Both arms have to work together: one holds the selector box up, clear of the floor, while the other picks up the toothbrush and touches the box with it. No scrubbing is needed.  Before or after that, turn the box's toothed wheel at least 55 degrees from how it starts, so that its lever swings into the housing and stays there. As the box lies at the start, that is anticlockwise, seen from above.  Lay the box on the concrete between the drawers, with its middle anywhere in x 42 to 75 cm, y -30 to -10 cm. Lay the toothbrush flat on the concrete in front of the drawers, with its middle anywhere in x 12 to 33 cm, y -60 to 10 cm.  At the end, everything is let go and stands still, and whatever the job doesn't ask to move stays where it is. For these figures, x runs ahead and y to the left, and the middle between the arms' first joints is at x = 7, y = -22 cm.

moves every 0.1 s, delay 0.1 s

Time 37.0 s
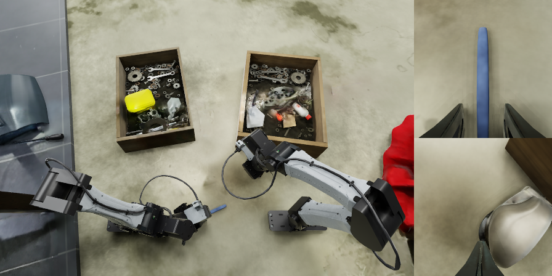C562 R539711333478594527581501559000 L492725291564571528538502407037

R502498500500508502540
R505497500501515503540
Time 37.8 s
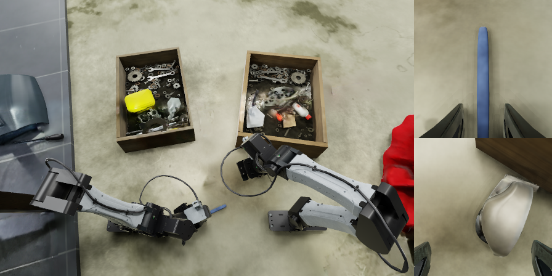C562 R542709332488592537597502526092 L492725291564571528538502407037

R513517512504529501500
R510526515503520500500
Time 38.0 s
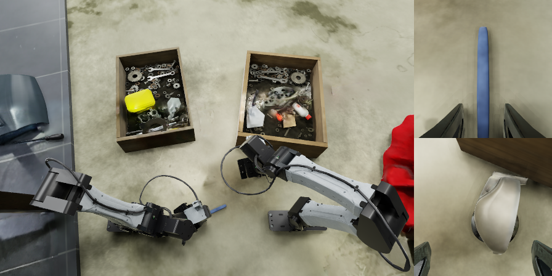C562 R544711332493592539599502512092 L492725291564571528538502407037

R504528518504513501500
R500522519505507503500
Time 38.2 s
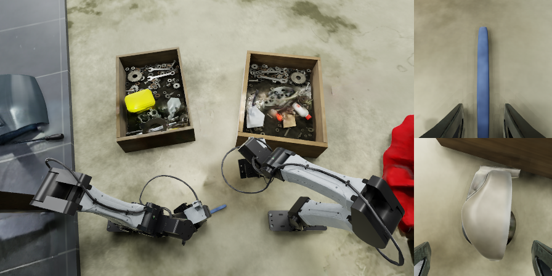C562 R545717332498592538600500506092 L492725291564571528538502407037

R498517520505505503500
R497512518505503503500
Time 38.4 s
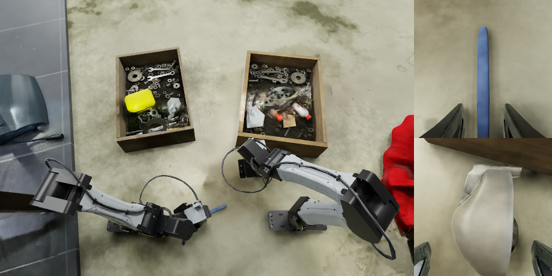C562 R546721334499592539600500503092 L492725291564571528538502407037

R497510516504502503500
R498506511504501502477
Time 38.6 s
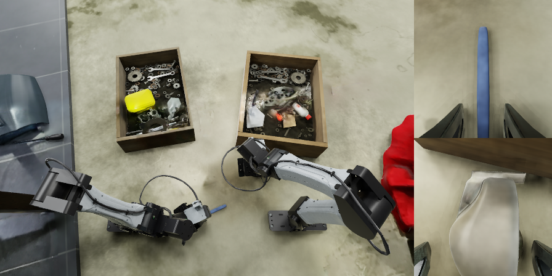C562 R545723336498592540600501502092 L492725291564571528538502407037

R499502508503501502478
R499500506503500501488
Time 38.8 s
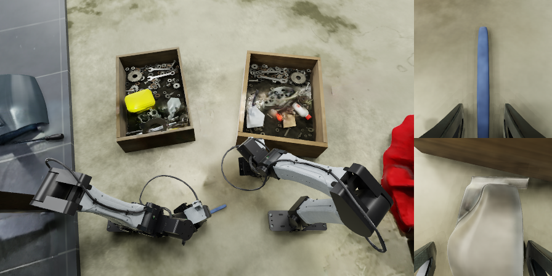C562 R545723337497591541600502502071 L492725291564571528538502407037

R501500504
R501500503
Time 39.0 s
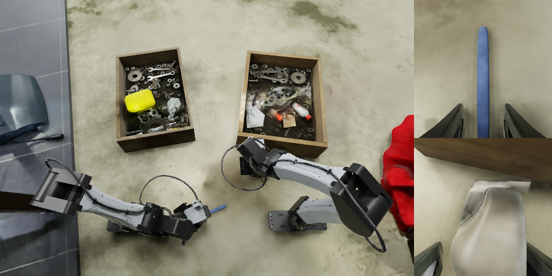C562 R544723337497591542600503502071 L492725291564571528538502407037

R502501503
R502500503501501500477
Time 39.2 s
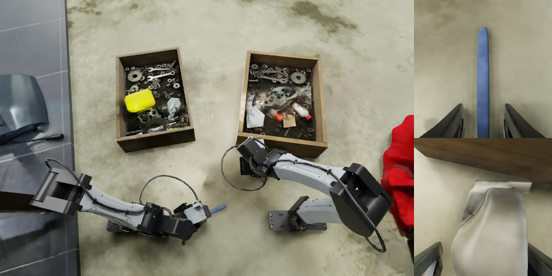C562 R544723337497591542600503502071 L492725291564571528538502407037

R502500503501501500477
R502500502501501500488
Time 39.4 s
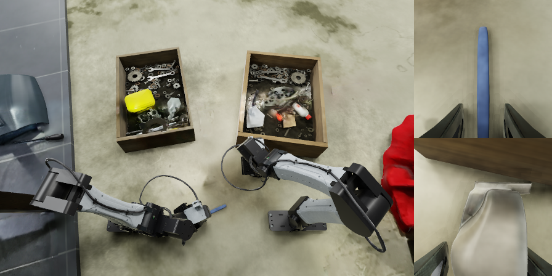C562 R544723338497590542600503501049 L492725291564571528538502407037

hold
hold
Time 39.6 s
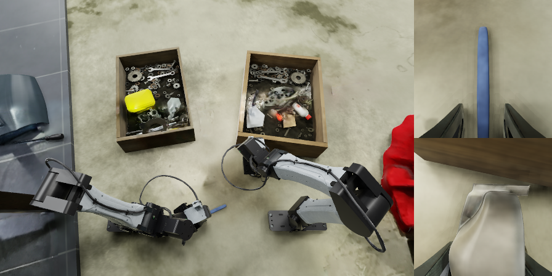C562 R545723338497590543600503501048 L492725291564571528538502407037

hold
R500499500500500500488
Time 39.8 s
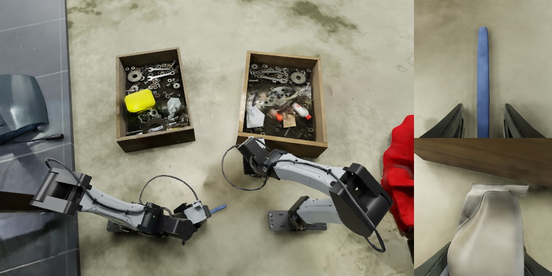C562 R545723338497590543600503501048 L492725291564571528538502407037

R500499500500500500488
R500499500500500500493
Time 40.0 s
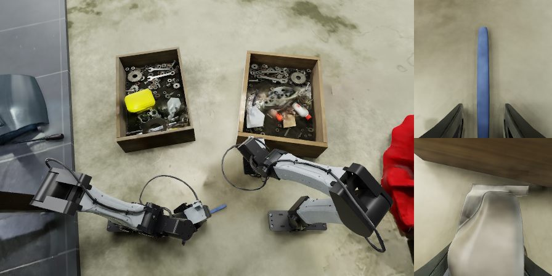C562 R545723338497590543600503501045 L492725291564571528538502407037

R500499500500500500493
R500499500500500500493
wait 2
R499499495
R498499491
R497499481
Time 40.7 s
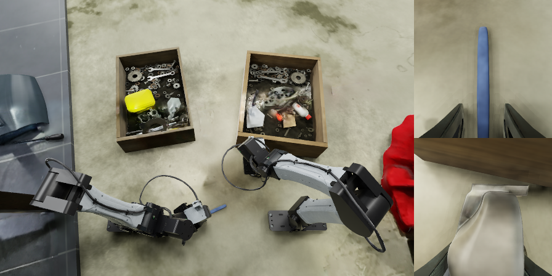C562 R545723338497590543600503501045 L492725291564571528538502407037

R496500473
R495500470
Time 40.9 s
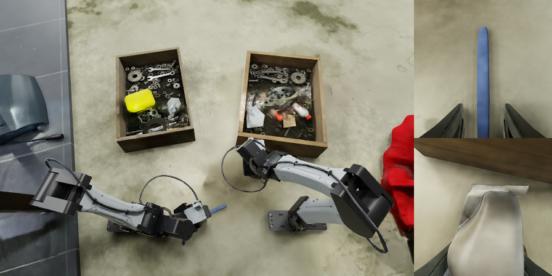C562 R544723335497590544600502503045 L492725291564571528538502407037

R496499473
R498499479499503500490
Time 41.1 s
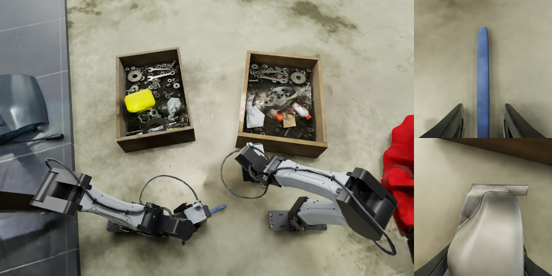C562 R543723330497590543600502504045 L492725291564571528538502407037

R500499484499503500490
R500499490499503501520
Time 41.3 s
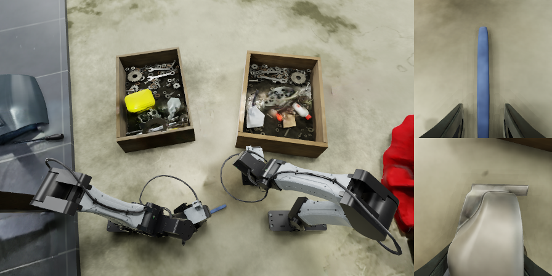C562 R542723328497590543600502503044 L492725291564571528538502407037

R501499494500502501520
R501499496500502501515
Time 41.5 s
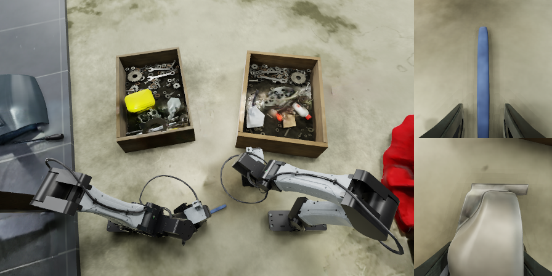C562 R542723327497590543600502502063 L492725291564571528538502407037

R501500496
R501501496
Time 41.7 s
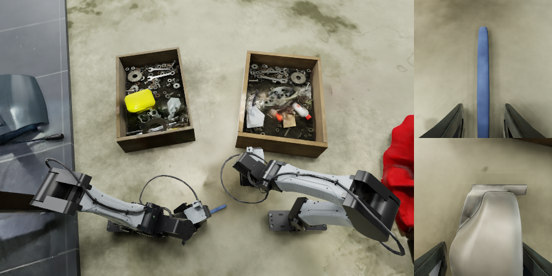C562 R542723327497590543600503501063 L491726291564571528538502407037

R501501496
R501501495495500499500
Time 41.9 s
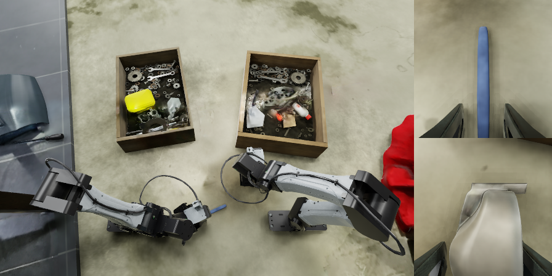C562 R542723327497590543600503501063 L491726291564571528538502407037

R501501496490500499500
R500501495482500499500
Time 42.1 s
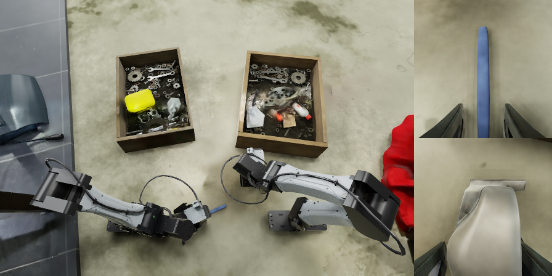C562 R543723326499591541600501501063 L491726291564571528538502407037

R496500494475500500500
R494500493472498500500
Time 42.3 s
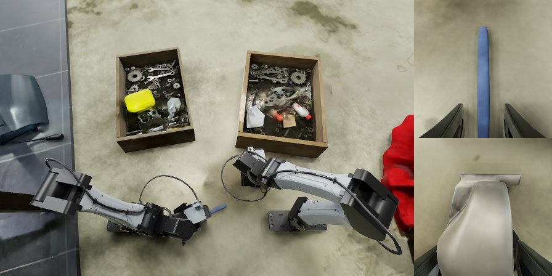C562 R544723326501595532600500498063 L491726291564571528538502407037

R494500489472497501500
R495501487475496501500
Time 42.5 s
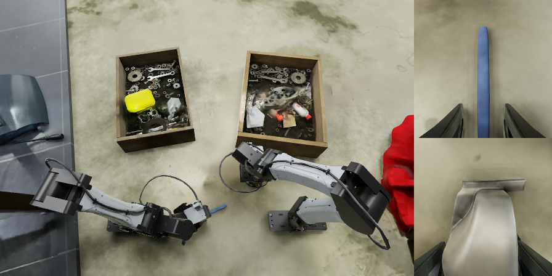C562 R543723326501598521600500497063 L491726291564571528538502407037

R496500487479496502500
R496499490486496502500
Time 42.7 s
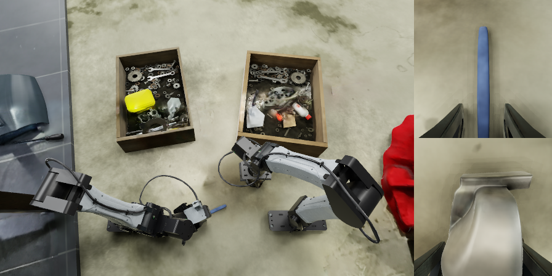C562 R543724325501599511600499498063 L491726291564571528538502407037

R496498493491497502500
R495498495494498502500
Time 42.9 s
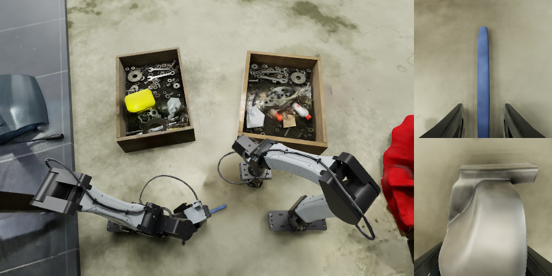C562 R543724323501600507600499499063 L491726291564571528538502407037

R495498498495499502500
R494498499496499502500
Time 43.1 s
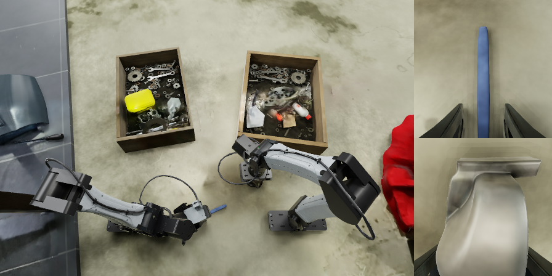C562 R543724323501600505600499499063 L491726291564571528538502407037

R495498500497499502500
R498499499
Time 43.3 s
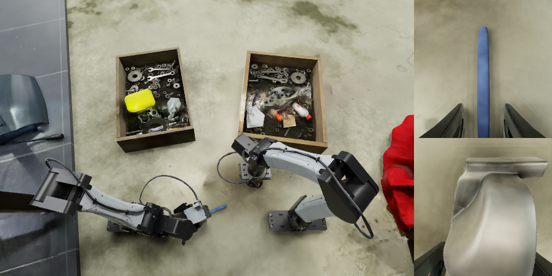C562 R542723323499600504600501500063 L491726291564571528538502407037

hold
hold
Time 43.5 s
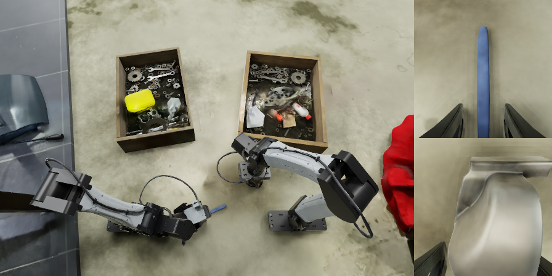C562 R542723323499600503600501500063 L491726291564571528538502407037

hold
hold
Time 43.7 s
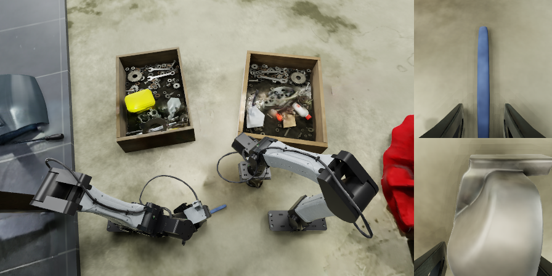C562 R542723323499600502600501500063 L491726291564571528538502407037

hold
R501500503 L500501500
R501501505 L500503500
R501501505501500500486 L501505501499500500493
R500501503501500500486 L502506501499500500493
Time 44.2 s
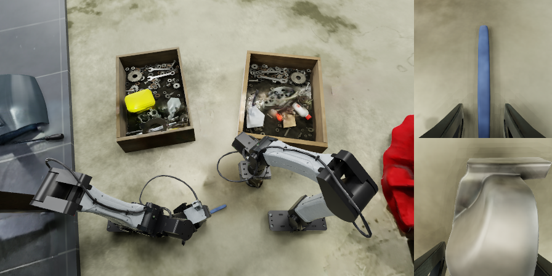C562 R543724323499600502600501500058 L491726291564572528538502407033

R500500502501500500460 L503504500499500499495
R499500502501500500460 L503503499
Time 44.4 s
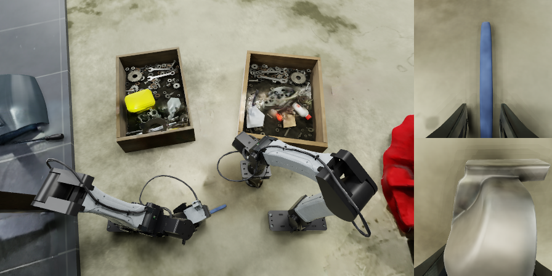C562 R543724323499600502600501500043 L491727291564572528539502408029

R499500502501500501460 L502503499499500500471
R499500502501500501460 L501503499499500500471
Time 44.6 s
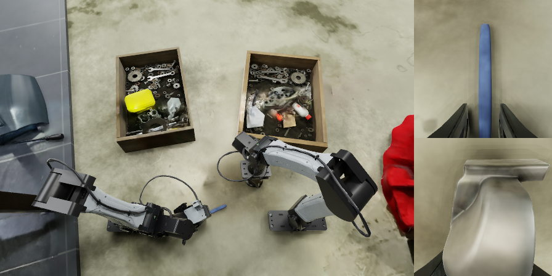C562 R543724323499600502600501500043 L492727292565571528539501408011

R499500502501500501460 L500503499499501501490
R499500502 L500503499499501501491
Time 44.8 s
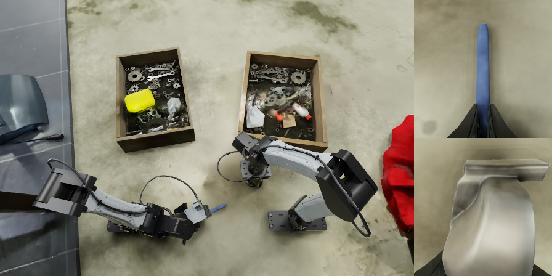C562 R543724323499600502600501500043 L492727292565571528539501408010

R499500502 L500503499499501501491
R499500502 L499503499499501501491
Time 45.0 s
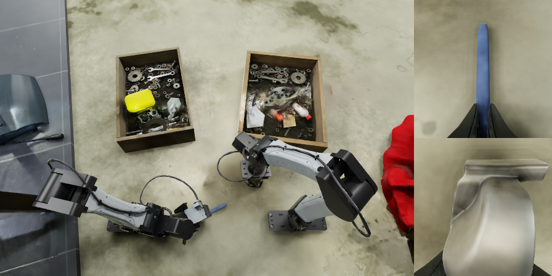C562 R543724323499600502600501500043 L492727292565571528539501408010

R499500502 L498503499
R499500502 L498503499
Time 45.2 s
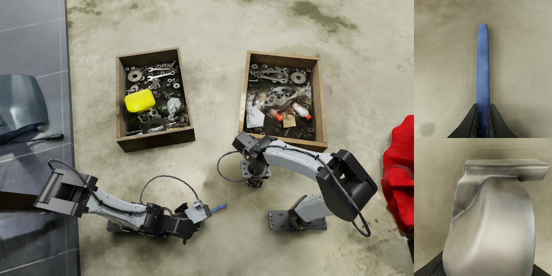C562 R543724323499600502600501500043 L492727292565571528539501408010

L498503499
L497503499
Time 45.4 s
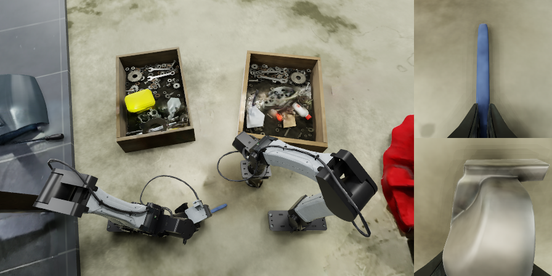C562 R543724323499600502600501500043 L492727291565571528539501408010

L497495499
L497487500
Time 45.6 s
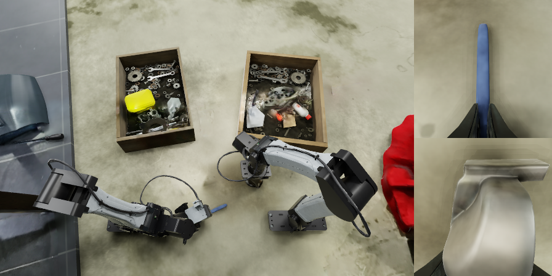C562 R543724323499600502600501500043 L492727291565571527538501408010

L498476500
L502464500
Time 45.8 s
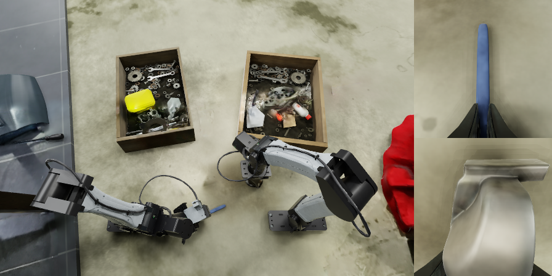C562 R543724323499600502600501500043 L490726291563573526537501407010

L506462501
L505467502
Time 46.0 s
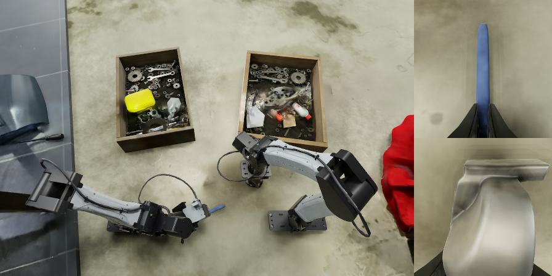C562 R543724323499600502600501500043 L491720291565572525537500407010

L502480502
L502486502
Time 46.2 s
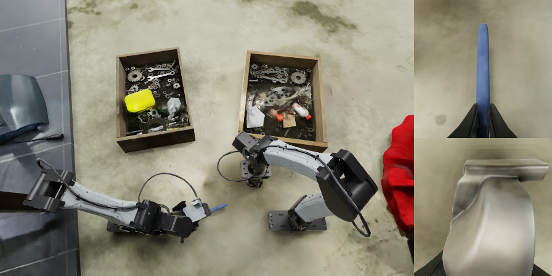C562 R543724323499600502600501500043 L490719291563573526537501407010

L506486502502498498491
L509484501501499495491
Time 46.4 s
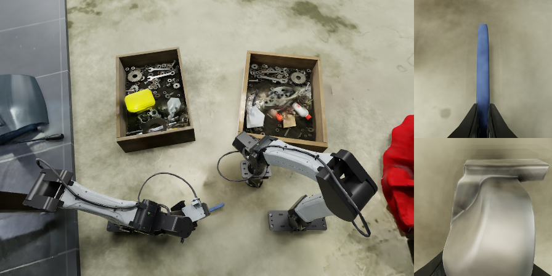C562 R543724323499600502600501500043 L489720291561575526537503407010

L511482501501499494491
L512482500501499494491
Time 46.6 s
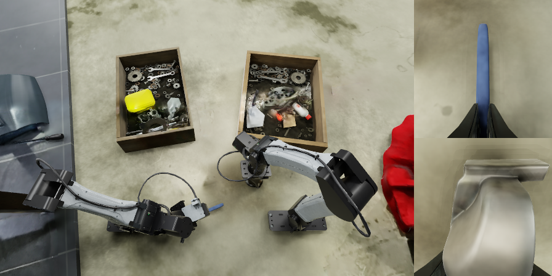C562 R543724323499600502600501500043 L489719291561575526537503407010

L511483500501499494491
L507488501501498495491
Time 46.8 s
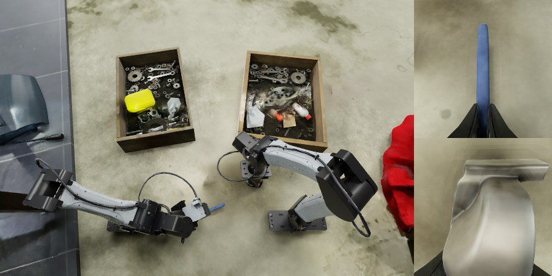C562 R543724323499600502600501500043 L491717291563573526537501407010

L503494502501498497491
L501497502
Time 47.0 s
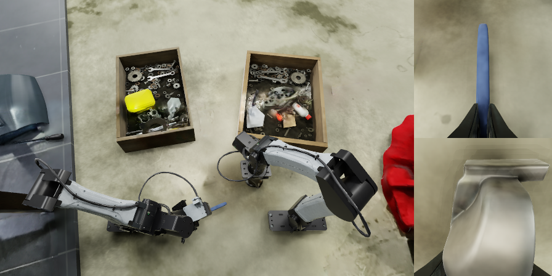C562 R543724323499600502600501500043 L492716291564572527538502408010

hold
hold
